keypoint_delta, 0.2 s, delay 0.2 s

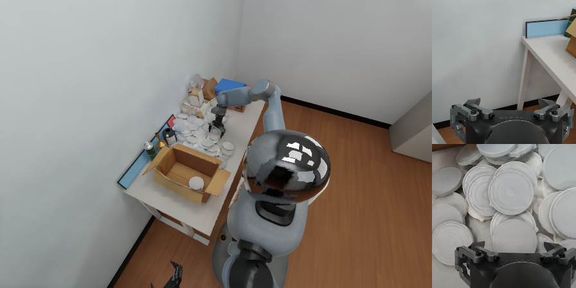R -7 1030 844, -19 93 -30, -78 4 63, 103. L -240 958 20, -62 57 53, 64 -1 77, 103. Camera 1071, 0 80 60, 100 0 0

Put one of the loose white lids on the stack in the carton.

R497506497469503526531499475
